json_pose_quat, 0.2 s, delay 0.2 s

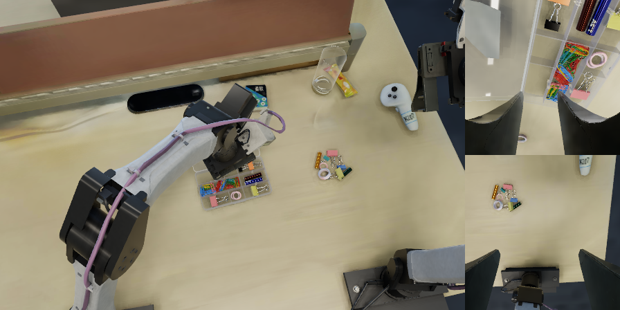R 272 -359 317, 44 -1 -90, -3 -100 0, 87. L 306 31 58, 9 -16 -98, -94 -34 -3, 37. Camera 3 43 868, 38 -6 -92, -16 -99 0
{"right": {"position": [0.272, -0.359, 0.317], "rotation": [0.001, 0.974, -0.015, 0.228], "gripper": 0.087}, "left": {"position": [0.306, 0.031, 0.058], "rotation": [0.040, 0.814, -0.574, 0.082], "gripper": 0.037}}

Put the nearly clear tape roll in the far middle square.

{"right": {"rotation": [0.001, 0.973, -0.015, 0.228]}, "left": {"position": [0.303, 0.106, 0.071], "rotation": [0.021, 0.861, -0.505, 0.055], "gripper": 0.038}}
